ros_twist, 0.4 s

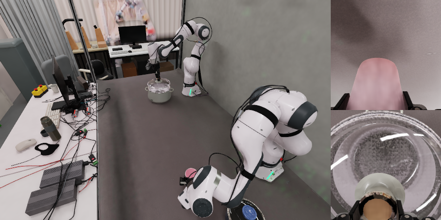R 344 -542 234, -16 8 -98, -42 -91 -1, 49. L 481 466 99, -29 -65 -71, 91 -41 1, 71. Camera 778 856 950, -27 -75 -61, -94 34 0

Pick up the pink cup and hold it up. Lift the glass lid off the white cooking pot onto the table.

right_twist: {linear: {x: -0.001, y: 0.000, z: -0.001}, angular: {x: 0.00, y: 0.00, z: 0.00}}
right_gripper: {position: 0.009}
left_twist: {linear: {x: 0.001, y: 0.000, z: 0.000}, angular: {x: 0.00, y: 0.00, z: 0.00}}
left_gripper: {position: 0.031}
